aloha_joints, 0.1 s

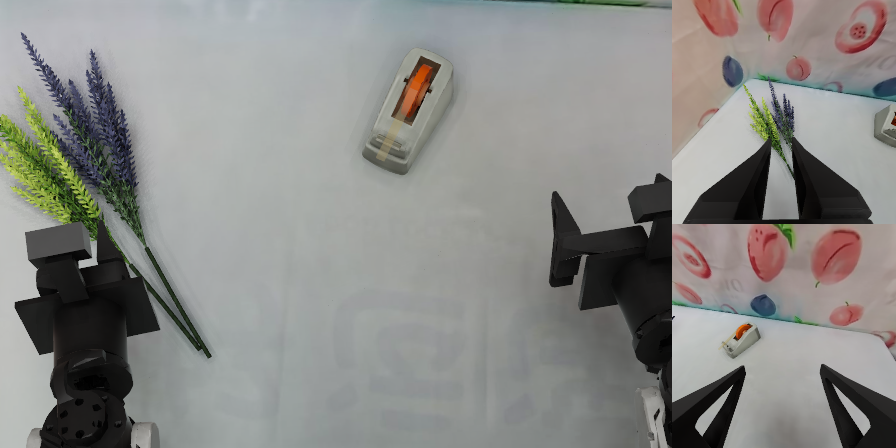R joints 32 -6 -3 129 -5 -31 5, 434 -235 158, 91 9 -40, 10 -99 0, 89. L joints -32 -2 -3 -128 1 30 -11, 430 220 143, 90 13 -42, 14 -99 1, 25. Camera 156 20 1001, 30 -2 -95, -6 -100 0
[-0.559, -0.030, -0.055, -2.232, 0.023, 0.529, -0.183, 0.28, 0.561, -0.112, -0.058, 2.254, -0.086, -0.537, 0.082, 0.99]

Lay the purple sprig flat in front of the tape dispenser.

[-0.570, -0.047, -0.110, -2.234, 0.043, 0.557, -0.283, 0.21, 0.583, -0.168, -0.088, 2.335, -0.120, -0.594, 0.155, 0.99]
